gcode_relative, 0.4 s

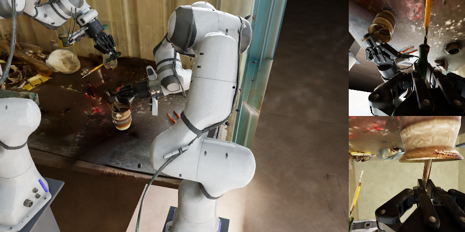R 426 147 156, -30 92 -25, -95 -30 5, 14. L 584 192 263, -10 -62 -78, 99 0 -13, 20. Camera -520 -370 897, 76 20 -62, 26 -97 0

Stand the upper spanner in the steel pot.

T1 G91 G1 X0.2 Y0.1 Z-3.5 A0.1 B0.2 C-0.1 S25.7
T2 G91 G1 X0.0 Y0.0 Z0.0 A0.0 B0.0 C0.0 S0.0
